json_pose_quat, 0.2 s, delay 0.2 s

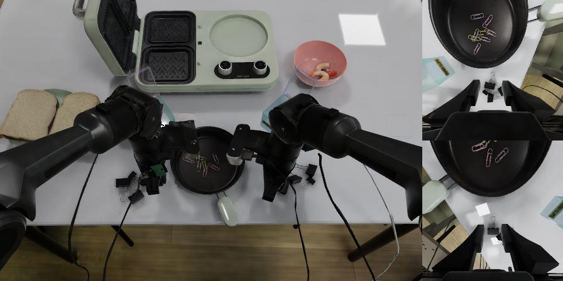R 271 -118 48, -3 -1 -100, 94 -35 -2, 30. L 282 121 60, -1 1 -100, -99 -14 1, 41. Camera 17 10 680, 47 0 -88, -1 -100 0
{"right": {"position": [0.271, -0.118, 0.048], "rotation": [0.004, -0.821, -0.570, 0.014], "gripper": 0.030}, "left": {"position": [0.282, 0.121, 0.060], "rotation": [0.000, 0.755, -0.656, -0.004], "gripper": 0.041}}

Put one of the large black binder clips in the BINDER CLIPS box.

{"right": {"position": [0.272, -0.116, 0.018], "rotation": [0.004, -0.819, -0.574, 0.012], "gripper": 0.028}, "left": {"gripper": 0.040}}
